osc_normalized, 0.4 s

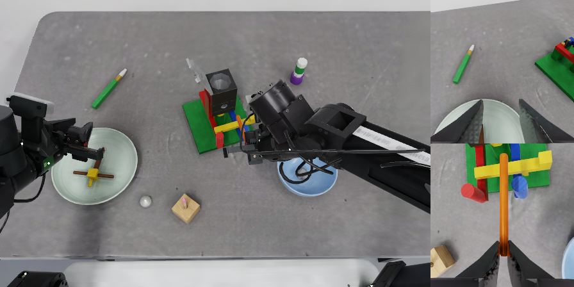R 275 -66 137, 34 29 -89, 24 -95 -22, 7. L 288 254 218, 80 -22 -56, -27 -96 1, 31. Camera -9 14 713, 46 -1 -89, -1 -100 0

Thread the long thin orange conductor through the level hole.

[0.045, 0.035, -0.013, 0.006, 0.008, 0.041, 1.00, 0.000, 0.000, 0.000, 0.000, 0.000, 0.000, 0.28]
